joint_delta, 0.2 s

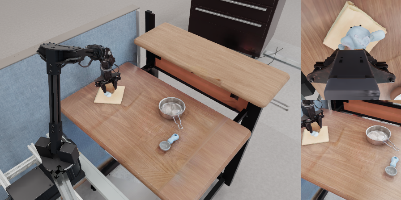R joints 27 23 9 2 56 -45, 315 167 56, -1 1 -100, 95 -32 -1, 32. Camera -138 -473 729, 53 49 -69, 68 -73 0

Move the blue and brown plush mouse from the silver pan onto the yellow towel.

R505515513498475502493
